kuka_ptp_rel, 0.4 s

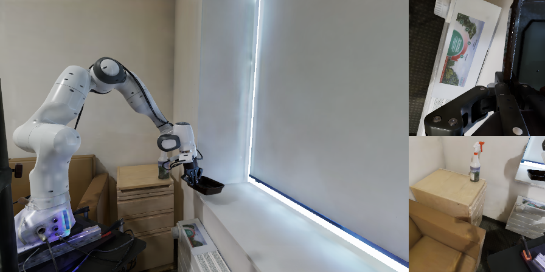R joints 6 29 -33 -125 44 159 52, 526 -300 131, 21 -10 -97, 88 -41 24, 10. Camera -369 -813 534, 88 46 -13, 46 -88 3

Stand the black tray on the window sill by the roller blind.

PTP_REL {A1 -1.27, A2 6.44, A3 -0.39, A4 8.07, A5 1.29, A6 -0.25, A7 7.00}
GRIP(0.5)
